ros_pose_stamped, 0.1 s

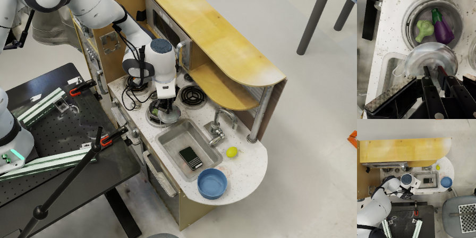R 569 -76 171, 2 -5 -100, 94 35 0, 18. Camera 191 -794 1363, 28 46 -84, 86 -51 0
pose: {position: {x: 0.5686, y: -0.0756, z: 0.1714}, orientation: {x: 0.568, y: 0.823, z: -0.016, w: 0.024}}
gripper: {position: 0.0180}

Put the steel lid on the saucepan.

pose: {position: {x: 0.5598, y: -0.0633, z: 0.1813}, orientation: {x: 0.585, y: 0.811, z: -0.014, w: 0.020}}
gripper: {position: 0.0000}
